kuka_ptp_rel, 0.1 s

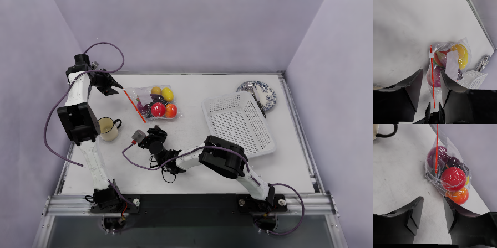R joints 68 130 72 47 40 -34, 314 165 86, 87 47 -15, 45 -62 64, 38. L joints 16 132 124 -54 27 -29, 527 353 141, 52 -34 -79, 43 -69 58, 36. Camera -170 2 944, 52 1 -86, 0 -100 -1

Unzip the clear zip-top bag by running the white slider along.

R: PTP_REL {A1 0.00, A2 -0.05, A3 0.04, A4 -0.09, A5 0.01, A6 -0.07}
R: GRIP(38.1)
L: PTP_REL {A1 -0.02, A2 -0.06, A3 -0.18, A4 0.16, A5 0.01, A6 -0.01}
L: GRIP(35.1)
